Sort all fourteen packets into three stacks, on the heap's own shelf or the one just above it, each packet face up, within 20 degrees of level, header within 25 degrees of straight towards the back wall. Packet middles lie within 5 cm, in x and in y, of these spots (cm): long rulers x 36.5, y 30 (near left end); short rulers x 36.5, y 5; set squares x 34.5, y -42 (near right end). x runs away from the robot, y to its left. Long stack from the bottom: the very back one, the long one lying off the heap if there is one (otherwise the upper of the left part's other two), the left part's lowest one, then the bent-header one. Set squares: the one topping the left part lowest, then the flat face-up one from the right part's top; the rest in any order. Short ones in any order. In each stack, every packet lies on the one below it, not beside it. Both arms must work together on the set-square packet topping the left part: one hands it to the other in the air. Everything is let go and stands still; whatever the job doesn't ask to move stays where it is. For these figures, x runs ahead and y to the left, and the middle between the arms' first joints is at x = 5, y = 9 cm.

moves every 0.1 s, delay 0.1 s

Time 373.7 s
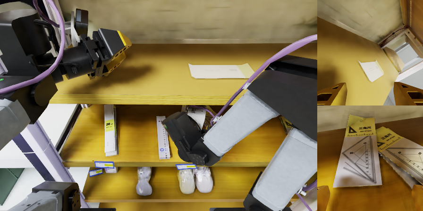C541 R529623363523544587597500475085 L480545351580502560539423450046

R489505511492493501500
R490504508494494501500
R489503508494494501500
R489502509494494501500
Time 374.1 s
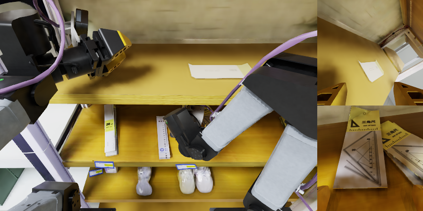C541 R529625365520549585597499477085 L480545351580502560539423450046

R490501511495495502500
R490501509496495501500
R491500506496495501500
R490497505497495501500
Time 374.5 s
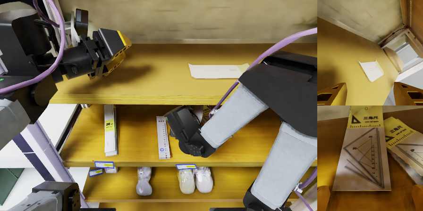C541 R529627367519553583598499478085 L480545351580502560539423450046

R491495505498496501500
R491494505499496501500
R491494505499497501500
R493494505
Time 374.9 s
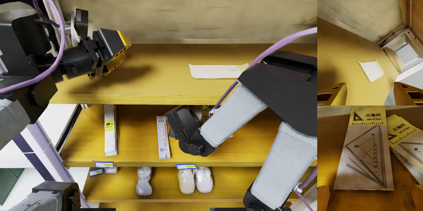C541 R528628367517554582598499480085 L480545351580502560539423450046

R495496503
R498497501
R499498500
R500497501
